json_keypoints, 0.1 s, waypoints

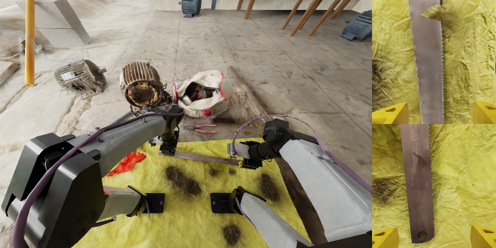R 179 -250 87, 11 15 -98, 99 -15 9, 53. L 229 77 67, -7 -3 -100, 99 -14 -6, 45. Camera 53 7 582, 52 0 -85, 0 -100 0
{"right": {"points": [165.7, -268.2, 204.7, 143.0, -245.0, 83.6, 214.6, -255.6, 89.9]}, "left": {"points": [236.5, 80.3, 187.0, 260.8, 72.4, 65.3, 196.4, 81.4, 69.3]}}

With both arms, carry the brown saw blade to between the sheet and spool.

{"right": {"points": [160.5, -266.5, 201.1, 133.2, -241.4, 81.3, 204.6, -252.0, 84.7]}, "left": {"points": [230.2, 85.3, 182.7, 248.1, 82.9, 59.5, 182.8, 92.2, 67.7]}}
